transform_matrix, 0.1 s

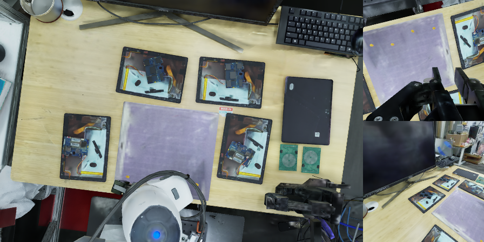R 338 78 369, -8 20 -98, 24 96 17, 26. Camera 522 1 1103, -1 0 -100, 13 -99 0
matrix: -0.967 0.240 -0.085 0.338 0.220 0.956 0.195 0.078 0.128 0.170 -0.977 0.369; gripper: 0.026

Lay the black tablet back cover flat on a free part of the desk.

matrix: -0.982 0.176 -0.073 0.386 0.163 0.975 0.153 0.001 0.098 0.138 -0.986 0.330
